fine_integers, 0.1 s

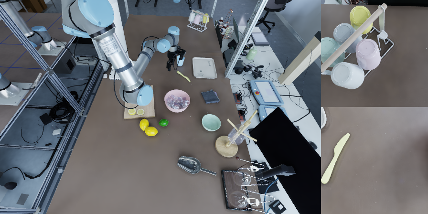R 444 -150 185, 0 0 -100, -35 -94 0, 78. L 637 824 256, 25 9 -97, 7 -100 -7, 88. Camera 421 -1127 1002, -4 57 -82, 100 7 0
44375,-15009,18521,30914,-5584,-14,7786,63731,82403,25558,-30344,-867,-3845,8800

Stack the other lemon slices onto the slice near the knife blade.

39857,-20508,22918,31289,-2792,-14,7845,63733,82406,25561,-30343,-868,-3846,8800
